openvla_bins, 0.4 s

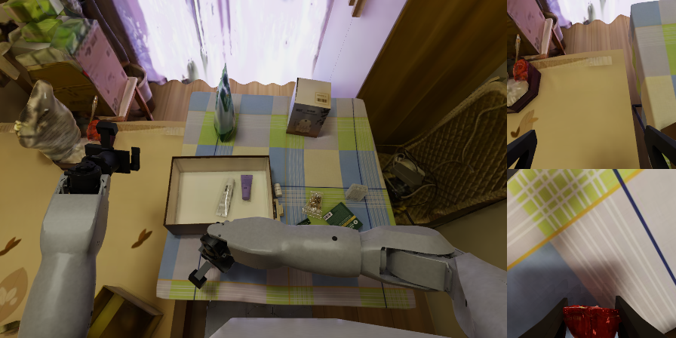R -104 284 783, -9 55 83, -80 -54 27, 38. L -395 -57 753, -9 -40 91, 99 10 14, 89. Base. Head 0 62. Camera 860, 2 -47 -88

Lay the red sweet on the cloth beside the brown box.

127 135 135 127 128 128 104 128 128 128 128 128 128 251 128 128 128 128 128
